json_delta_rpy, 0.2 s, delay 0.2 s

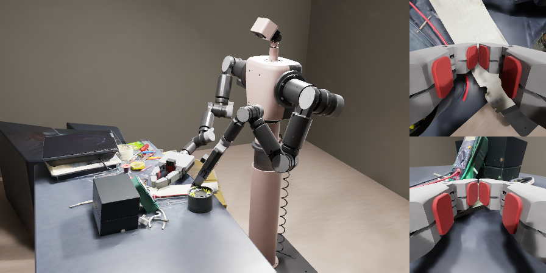R 611 110 39, 69 71 -13, 72 -70 1, 12. L 454 181 31, 38 -34 -86, -67 -74 0, 13. Camera 956 1674 845, -32 -88 -34, -94 35 0

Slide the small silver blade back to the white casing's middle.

{"right": {"position": {"x": -3.4, "y": 1.4, "z": -1.2}, "rotation": {"roll": -0.2, "pitch": -0.3, "yaw": 0.2}}}
